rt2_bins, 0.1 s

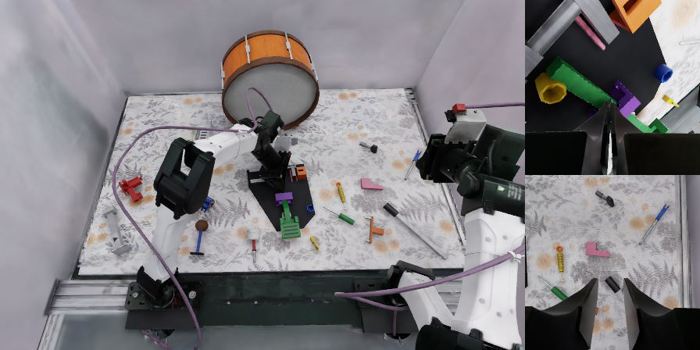R 256 -355 261, 82 1 -57, 1 -100 0, 25. L 310 -25 39, -14 -52 -84, -40 -75 53, 0. Camera -126 23 853, 51 2 -86, 0 -100 -2

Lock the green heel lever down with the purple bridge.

0 128 128 128 128 128 128 183 128 128 128 128 128 128 255
